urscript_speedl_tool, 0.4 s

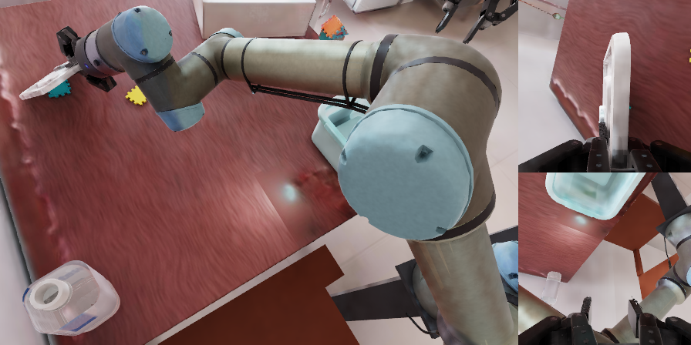R 383 284 444, -38 64 -67, 87 -1 -50, 42. L -300 545 500, -63 68 37, 59 73 -35, 14. Camera 686, 16 88 46, 98 -17 0

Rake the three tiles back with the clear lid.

speedl(in_tool([0.000, 0.000, 0.000, 0.00, 0.00, 0.00]), a=5) # right
rq_move(134) # right
speedl(in_tool([0.000, 0.031, -0.049, -0.07, 0.00, -0.01]), a=5) # left
rq_move(255) # left
